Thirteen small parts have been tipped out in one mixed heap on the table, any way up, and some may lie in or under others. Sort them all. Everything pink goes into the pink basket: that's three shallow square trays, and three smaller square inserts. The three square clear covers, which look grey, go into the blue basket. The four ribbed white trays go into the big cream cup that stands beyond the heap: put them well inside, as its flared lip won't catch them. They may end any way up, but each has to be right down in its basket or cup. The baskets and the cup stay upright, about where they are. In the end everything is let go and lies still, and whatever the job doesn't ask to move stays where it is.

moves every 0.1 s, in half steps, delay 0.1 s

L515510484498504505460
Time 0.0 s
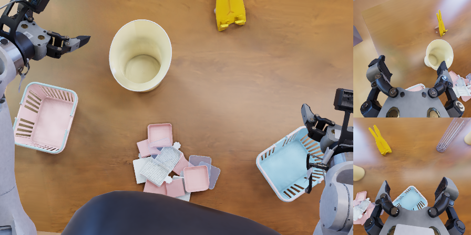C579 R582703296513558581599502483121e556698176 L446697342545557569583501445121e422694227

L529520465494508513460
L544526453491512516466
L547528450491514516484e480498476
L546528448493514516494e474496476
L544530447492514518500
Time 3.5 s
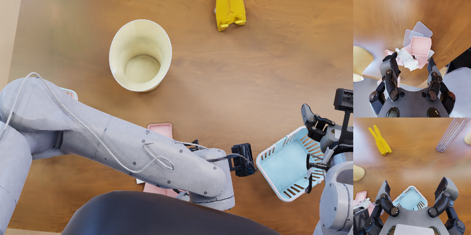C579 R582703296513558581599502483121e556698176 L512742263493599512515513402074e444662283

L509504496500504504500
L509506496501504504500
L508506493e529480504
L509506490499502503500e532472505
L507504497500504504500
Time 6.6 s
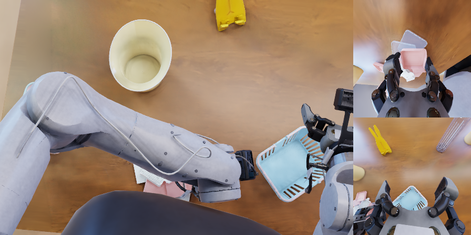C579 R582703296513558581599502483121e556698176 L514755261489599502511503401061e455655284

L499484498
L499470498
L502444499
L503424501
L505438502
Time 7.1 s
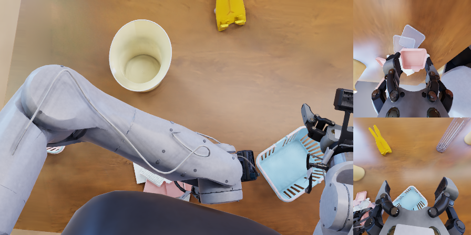C579 R582703296513558581599502483121e556698176 L513747260488599502511503401061e454651285

L503462501e503462514
L499484498e505474509
L499494503
hold
hold
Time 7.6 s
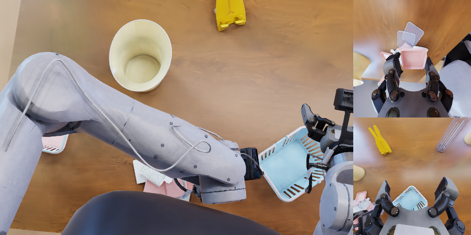C579 R582703296513558581599502483121e556698176 L514740261489599502511503401061e453645288

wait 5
L478490510
L456480519499504498490
L444476526
L441476525499506498490
L439478526499506498490
L437480526501504497490e437460515
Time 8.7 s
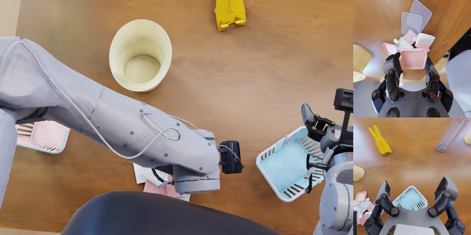C579 R582703296513558581599502483121e556698176 L502735265490599501507502400061e442640292

L437482526501506497490e438460511
L437482526499506498490
L437486526499504498490
L435488527499504498490
L435492527499506498490
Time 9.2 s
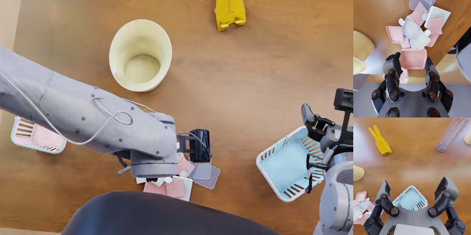C579 R582703296513558581599502483121e556698176 L486731272492600502503502400061e424631294

L436494529
L435496527499504498490
L435498525499506498490
L433500526
L435500525501504497490e428494468
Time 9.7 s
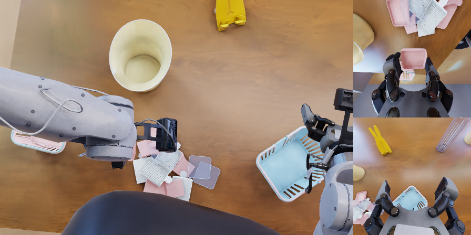C579 R582703296513558581599502483121e556698176 L469730279494600501498501400061e407626290

L435500527e426496464
L434500523499504498490
L435500525
L435500527499504498490
L435500527
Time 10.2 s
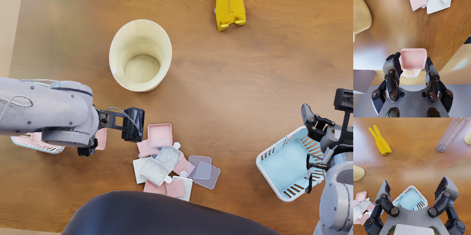C579 R582703296513558581599502483121e556698176 L453730285497600501493501400061e390624281

L433500528500502500490
L434500530499504498490e446504448
L434500530e450506447
L434504530501502497490
L435508527
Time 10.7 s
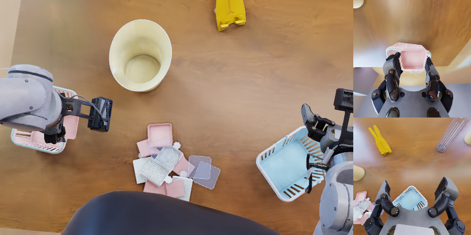C579 R582703296513558581599502483121e556698176 L437730292499600501488501401061e377623269

L439524526500502500490
L447538523
L460556513
L474564504
L487542499
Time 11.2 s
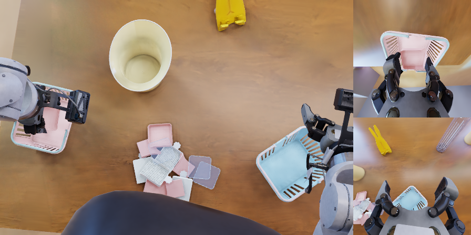C579 R582703296513558581599502483121e556698176 L425739297500600502487502401060e374624265

L492536497
L498540501
L497542497
L497530497e507518506
L497524497e503518503
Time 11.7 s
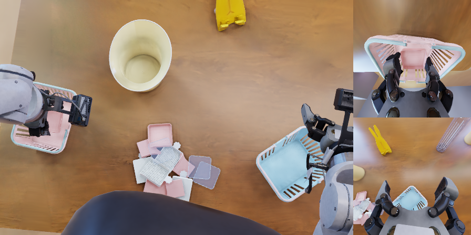C579 R582703296513558581599502483121e556698176 L424749297500600501487501401060e378627270

L497522499
L498518501
L499516503
L498516501
L498516501
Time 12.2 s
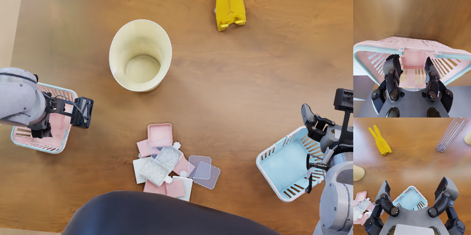C579 R582703296513558581599502483121e556698176 L424753297499600501487501401060e379630271

L497516499
L497512499
L497506499500500500514
L498502501500500500509
L498500501500500500506
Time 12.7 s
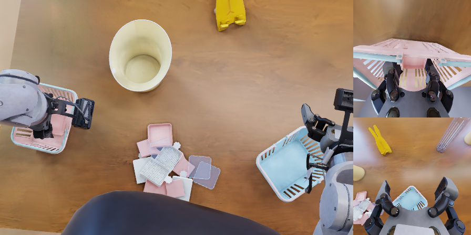C579 R582703296513558581599502483121e556698176 L424756297500600501487501401065e380631272

hold
hold
hold
hold
R480512493493488494460 L499486498
R462524485486476491460 L500472500
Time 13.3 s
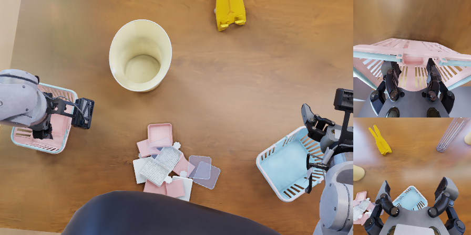C579 R582704296512558580599501485115e556698176 L424755297499600501487501401069e379631272

R452530480482470487460 L503448503
R452530480482468486479 L504432505
R452530480482468487491 L507426506
R454528481485470489500 L508424505
R470518488490480491500 L506448504
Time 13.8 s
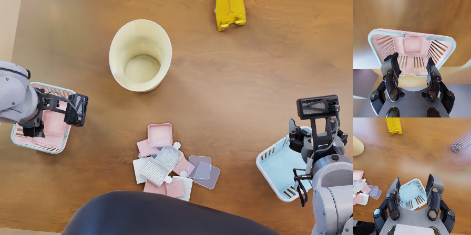C579 R570711291498569572599490512070e563697174 L423741296499600500487500401069e374626265

R467520487488480490500 L507458506
R457526482484472487500 L503456501
R450530481482468487500e547488510 L506468504
R450532481482468487500e551486517 L506488504
R454532481482466486500 L503498501
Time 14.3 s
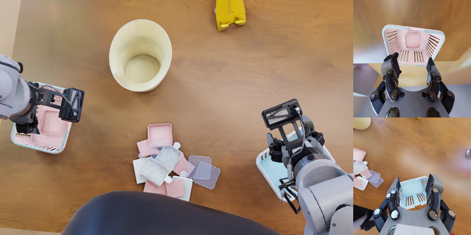C579 R559718286490579560592484537070e570695175 L423732297499600501487501401069e371624260

R452530482482466486500
R452528482484468485500
R450530481484468487500e540486536
R450530481482468487500e544482543
R459530482481468484500
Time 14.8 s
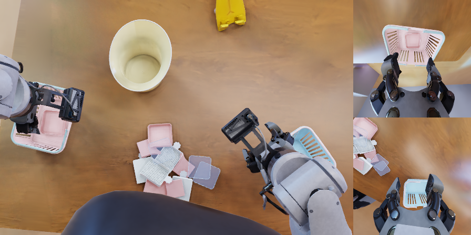C579 R546726281484589543574482564070e577692183 L423732297500600501487501401069e371624260

R453528484484466485500
R449528483484466487500e550468569
R452530482482468486500e564452583
R464530484482468481500
R463528486485466482500
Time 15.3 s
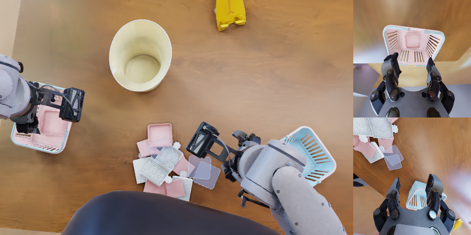C579 R533734275486596522550488586070e587686198 L424732297500600501487501401069e371624260

R458528486485466484500
R476514492492480490500e514462565
R477512496493484492500e502470555
R478516493489480489500
R470516490490480491500
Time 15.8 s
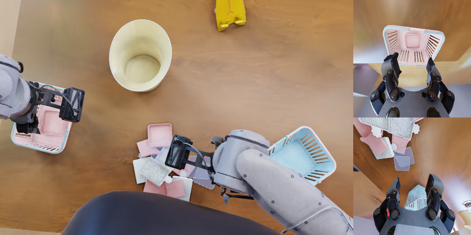C579 R525740271492599508529494596070e590678215 L424732297500600501487501401069e371624260

R480508497496488495500
R486508497496490495500e497474537
R485510495494490496500e497470542
R489506500496488495500
R489506498496490495500
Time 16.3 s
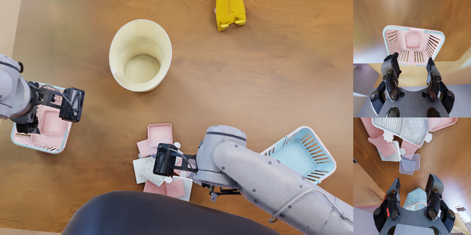C579 R520743269496600502518499598070e587673225 L424732297500600501487501401069e371624260

R488506496496492495500
R488506496495492498500e495470536
R488506496495492498500e497460542
R500504504500494494500
hold
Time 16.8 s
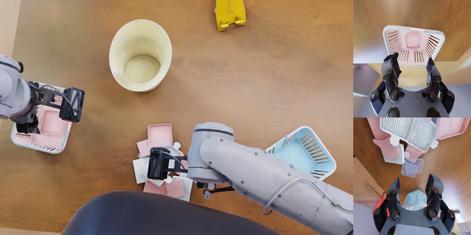C579 R517745268499600497511503599070e585669231 L424732297500600501487501401069e371624260

Re499490509
Re501490508
hold
hold
hold
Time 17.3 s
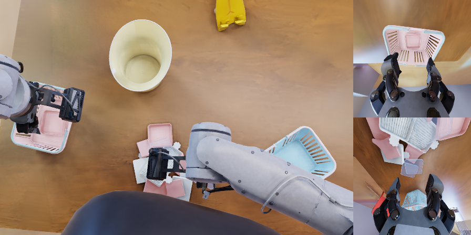C579 R517745268500600497510503599070e584668233 L424732297500600501487501401069e371624260

R497516499
R496534500
R497544497
R499544496e491488516
R499536496e495480521
R508524503
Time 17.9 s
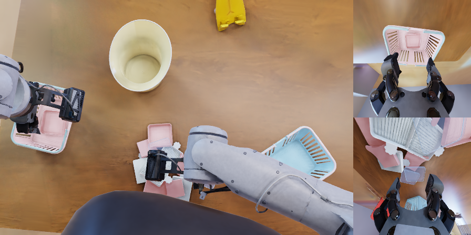C579 R516753268499600497511503599070e582668234 L424732297500600501487501401069e371624260

R503516503
R503512501
R499508498500500500465e498486511
R499504498500500500465e499482515
R503498503502498499478
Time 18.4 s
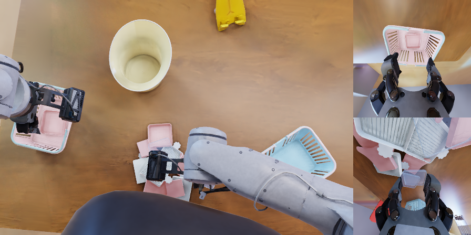C579 R516757268499600497511503599054e581667236 L424732297500600501487501401069e371624260

R503498503500500500485
R502498499500500500485
R503498501500500500485
R501484502e503478514
R501470502e506468517
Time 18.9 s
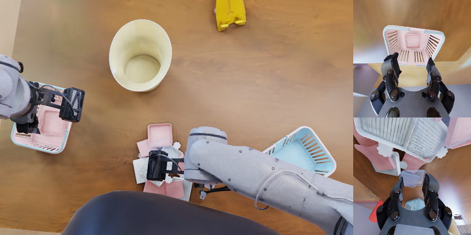C579 R516756268499600497511503599051e582664237 L424732297500600501487501401069e371624260

R501442504
R501424502
R500438504
R498462505
R500484500e501472515
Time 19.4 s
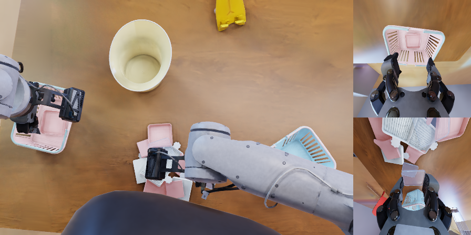C579 R516743268500600497510503599051e585657240 L424732297500600501487501401069e371624260

R501494502e499476513
R503498503
hold
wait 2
R523488500500512500490
R548476501502524499490
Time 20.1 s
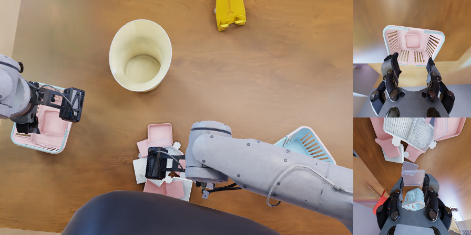C579 R517741268499600497512503599051e586653241 L424732297500600501487501401069e371624260

R567470507501530497490
R568470504500530500490e550460474
R569470506502530499490e549456472
R574468508503530497490
R572472504502532499490
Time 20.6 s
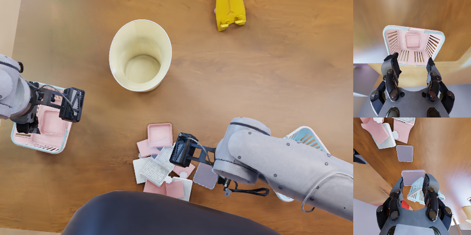C579 R532734269499600498537502593051e597646234 L424732297500600501487501401069e371624260

R572476504502532499490
R574482504502532499490e538470460
R574484504500532500490e536468460
R579488504501532497490
R577492505501532497490
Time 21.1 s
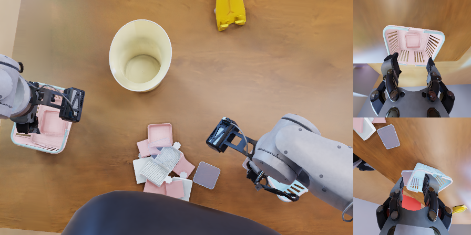C579 R549730269499600499561501579051e607641224 L424732297500600501487501401069e371624260

R574502502500532500490
R575508506502532499490
R568524504502526499490
R558540501500520500490
R542558497497510499490
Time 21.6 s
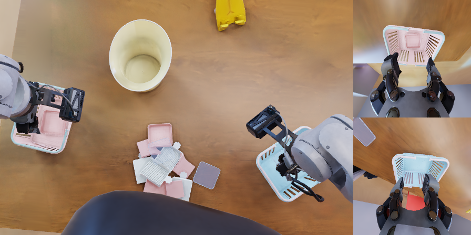C579 R566732271500600501579500561051e612640215 L424732297500600501487501401069e371624260

R526568494
R510544494
R504538494
R500542500
R500544494
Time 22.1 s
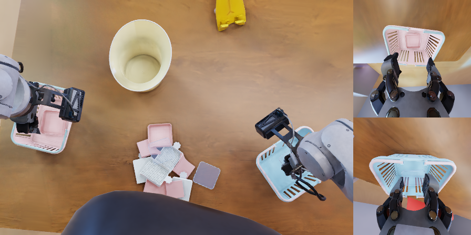C579 R571744271500600500581500559051e611644215 L424732297500600501487501401069e371624260

R498530494
R499524498
R499524498
R501522497
R500518496
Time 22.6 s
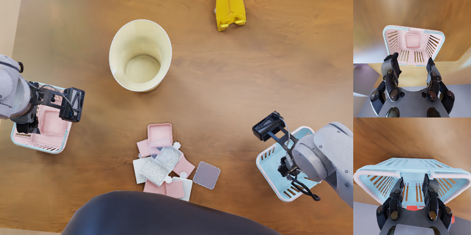C579 R571751271500600500581500559051e610647217 L424732297500600501487501401069e371624260

R499516498
R499516498
R499516498
R501512497
R501506497500500500514
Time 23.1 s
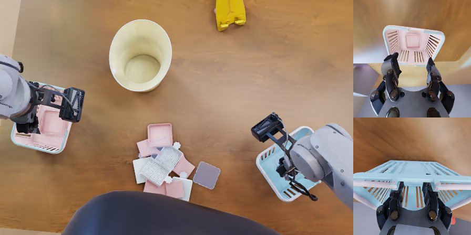C579 R571755271500600500581500559051e609648217 L424732297500600501487501401069e371624260

R499502498500500500509
R499502498500500500506
hold
hold
hold
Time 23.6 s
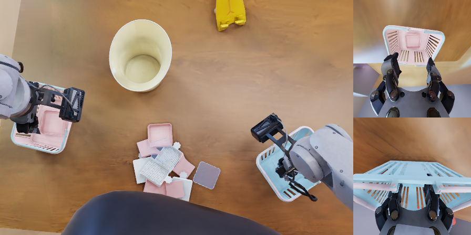C579 R571755271500600500581500559059e609648217 L424732297500600501487501401069e371624260

hold
R502480499
R502462499
R497428503
R491404504
R470402505503496501500
R454412503503490501500
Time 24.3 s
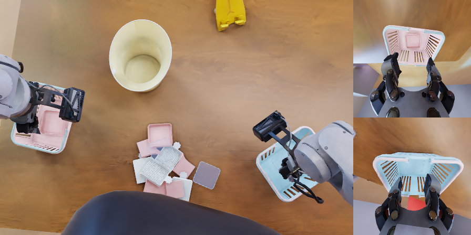C579 R569741269500600499581500559059e611643215 L424732297500600501487501401069e371624260

R441440497503484501510
R437462496503482501510
R429480493500480500506
R427488494500478500500
R426498492500478500500
